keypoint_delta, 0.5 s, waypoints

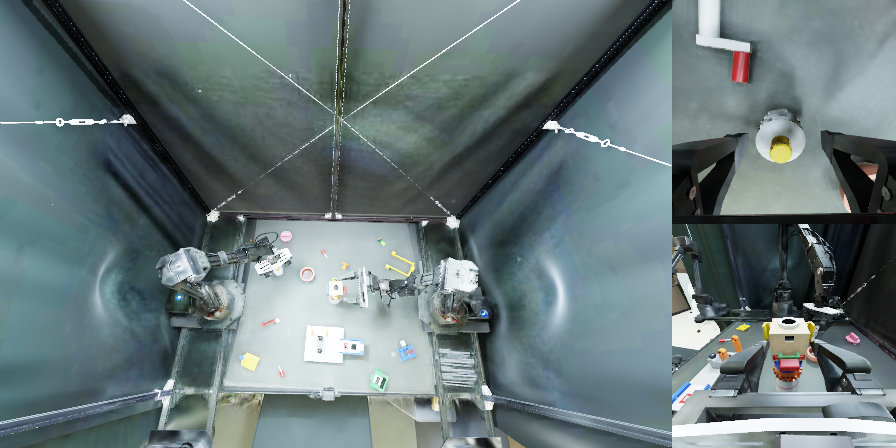R 53 1089 241, -100 0 -5, -5 1 100, 63. L -215 1210 350, 2 100 2, 85 -3 53, 63. Camera 1252, 3 90 43, 100 -3 0

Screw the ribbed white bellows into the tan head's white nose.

R500500500500500495499500504 L499504500500501502493498496
